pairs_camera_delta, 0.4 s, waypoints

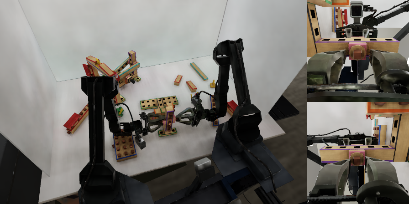R 118 77 854, -98 14 -11, 1 66 75, 25. L 42 90 841, 98 -17 13, -1 -64 -77, 42. Camera 828, -1 -65 -76

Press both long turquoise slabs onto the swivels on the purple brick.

R: position x=+7 y=-3 z=+2 rotation rx=-0.1 ry=+0.2 rz=+0.6 grip=-1 | L: position x=-11 y=+1 z=-1 grip=+1
